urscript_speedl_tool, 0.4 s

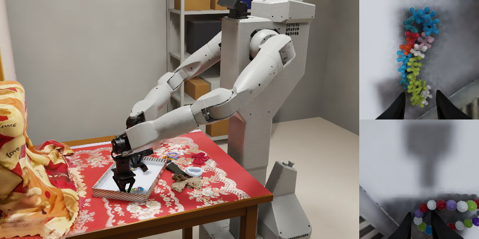R -209 856 1719, 0 100 0, -69 0 -72, 23. L -231 853 1458, 1 100 -1, 53 -2 -85, 35. Camera 875, 0 34 94, 100 0 0

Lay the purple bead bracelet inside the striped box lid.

speedl(in_tool([0.001, 0.002, -0.001, 0.00, 0.00, 0.00]), a=5) # right
rq_move(187) # right
speedl(in_tool([-0.003, -0.003, -0.002, 0.00, 0.00, 0.00]), a=5) # left
rq_move(153) # left
